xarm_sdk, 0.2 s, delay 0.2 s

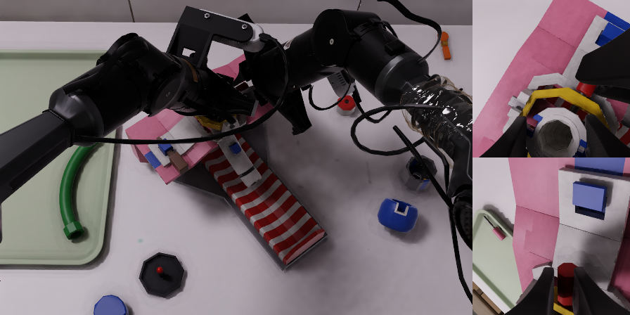R 418 3 146, 22 52 -82, -69 -52 -51, 11. L 396 48 169, 44 -22 -87, -36 -93 5, 34. Camera -28 -8 864, 43 2 -90, 2 -100 -1
right.set_servo_cartesian([417.6, 2.8, 145.5, -148.0, 14.2, -44.3])
right.set_gripper_position(95)
left.set_servo_cartesian([396.3, 47.8, 168.9, 176.5, -29.2, -19.2])
left.set_gripper_position(289)

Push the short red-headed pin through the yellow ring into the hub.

right.set_servo_cartesian([408.5, 14.0, 145.6, -148.2, 15.1, -43.4])
right.set_gripper_position(0)
left.set_servo_cartesian([396.2, 47.7, 169.0, 176.4, -29.2, -19.2])
left.set_gripper_position(200)
